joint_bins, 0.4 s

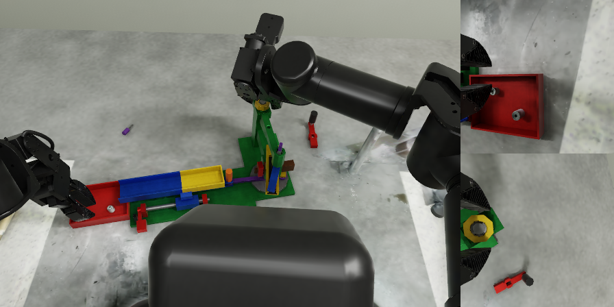R joints -91 -16 91 -74 -146 10 -80, 619 -38 177, 46 -16 -87, -32 -95 1, 48. L joints -127 89 -138 -124 -156 -40 57, 354 358 86, 6 -25 -97, 98 21 0, 23. Camera -20 18 833, 59 2 -81, 4 -100 0

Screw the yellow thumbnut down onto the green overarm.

126 124 128 128 128 143 136 120 128 128 128 128 128 128 128 57
